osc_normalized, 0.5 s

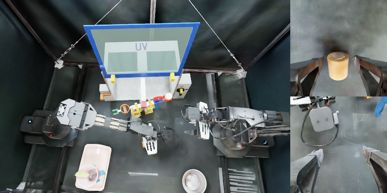R 13 -185 217, 2 57 -82, 100 -3 0, 61. L -54 -21 26, -9 -5 -100, -97 -23 10, 49. Camera -192 -4 1000, 39 2 -92, 6 -100 1

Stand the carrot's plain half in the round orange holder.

[0.000, 0.000, 0.000, 0.000, 0.000, 0.000, -1.00, 0.000, 0.002, 0.000, 0.003, -0.003, 0.002, 1.00]
